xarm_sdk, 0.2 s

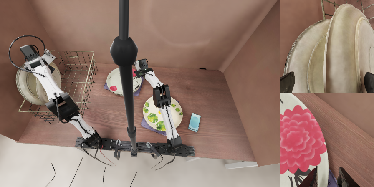R 621 24 76, 65 30 -70, 58 -79 19, 20. L 353 614 342, 46 59 -66, -9 -71 -70, 81. Camera -180 -30 964, 54 2 -84, 8 -100 2
right.set_servo_cartesian([621.0, 24.1, 76.2, 164.6, -43.2, 46.7])
right.set_gripper_position(180)
left.set_servo_cartesian([353.0, 613.6, 342.3, -133.3, -15.9, -23.6])
left.set_gripper_position(712)

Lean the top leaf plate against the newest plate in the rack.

right.set_servo_cartesian([621.1, 24.2, 76.3, 164.7, -43.1, 46.7])
right.set_gripper_position(172)
left.set_servo_cartesian([344.3, 641.6, 346.6, -127.0, -8.0, -24.3])
left.set_gripper_position(792)
